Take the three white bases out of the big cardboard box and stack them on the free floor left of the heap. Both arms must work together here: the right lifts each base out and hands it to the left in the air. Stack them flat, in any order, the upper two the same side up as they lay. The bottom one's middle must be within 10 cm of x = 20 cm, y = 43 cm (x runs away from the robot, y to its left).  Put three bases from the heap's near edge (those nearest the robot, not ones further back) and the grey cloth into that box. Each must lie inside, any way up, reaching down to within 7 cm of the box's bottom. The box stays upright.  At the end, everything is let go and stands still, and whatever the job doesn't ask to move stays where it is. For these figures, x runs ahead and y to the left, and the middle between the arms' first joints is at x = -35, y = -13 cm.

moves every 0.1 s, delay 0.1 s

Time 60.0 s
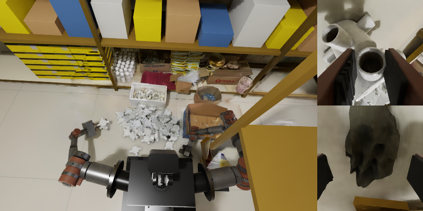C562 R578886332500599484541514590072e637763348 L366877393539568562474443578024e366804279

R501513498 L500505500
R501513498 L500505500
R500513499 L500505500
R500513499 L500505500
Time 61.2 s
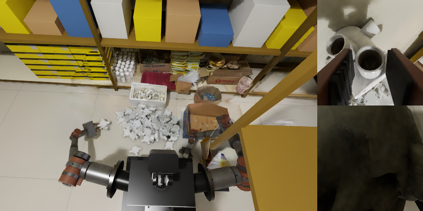C562 R578897331500599484541514590062e634771344 L365881393538568562474443578036e366804280

R500500500500500500460
R500500500500500501460
hold
hold
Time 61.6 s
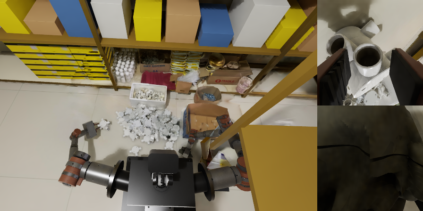C562 R577897331499599484541514590062e634770344 L365881393538568562474443578035e366804280

R500496500 L500496497500500500508
R500491500 L500491494500500500508
R500489501 L500490492
R500489501 L500490491
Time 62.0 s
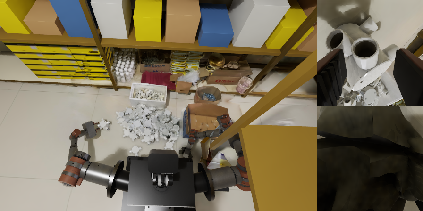C562 R577895330499599484540515590062e634770344 L365878393538568563474443578042e366804278

R500489501 L500490492
R500489501 L500491492
R500489501 L500490492
R500490500 L500490491
